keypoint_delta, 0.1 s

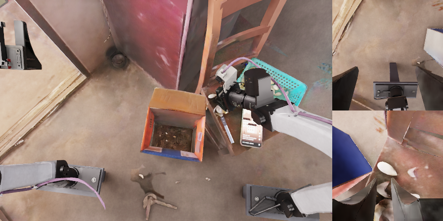R 160 712 253, -59 65 48, 68 9 72, 20. L -383 427 254, 5 89 46, 100 -1 -10, 87. Camera 735, -4 96 28, 100 4 0

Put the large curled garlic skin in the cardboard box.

R495488507506497511489495494 L500500500
